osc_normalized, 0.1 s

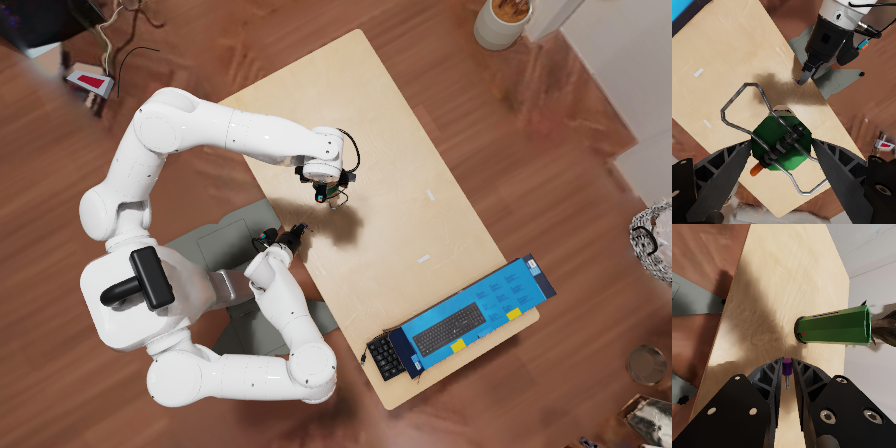R 373 38 91, 56 42 -72, 69 25 68, 12. L 479 88 319, 0 1 -100, -84 54 1, 70. Camera 388 -162 1407, 6 12 -99, 90 -43 0

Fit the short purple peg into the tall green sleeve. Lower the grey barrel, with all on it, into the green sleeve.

[0.016, 0.064, 0.010, 0.024, -0.047, 0.020, 1.00, 0.006, 0.021, 0.008, 0.005, -0.003, 0.059, -0.33]
